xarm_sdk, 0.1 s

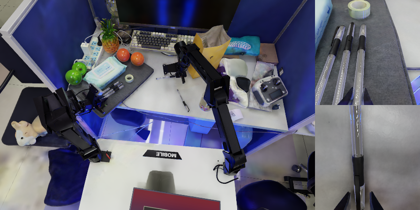R 505 -55 19, 19 13 -97, 94 25 22, 19. L 295 325 43, 68 -56 -47, -63 -78 2, 8. Camera -176 14 894, 47 3 -88, 9 -100 1
right.set_servo_cartesian([504.9, -55.3, 19.5, 167.4, -4.6, 105.6])
right.set_gripper_position(184)
left.set_servo_cartesian([294.8, 324.8, 43.1, 177.9, -62.1, -37.0])
left.set_gripper_position(80)

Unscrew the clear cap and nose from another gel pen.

right.set_servo_cartesian([504.2, -55.1, 14.4, 167.8, -4.7, 105.6])
right.set_gripper_position(0)
left.set_servo_cartesian([292.3, 328.4, 35.2, 178.8, -60.0, -36.9])
left.set_gripper_position(204)
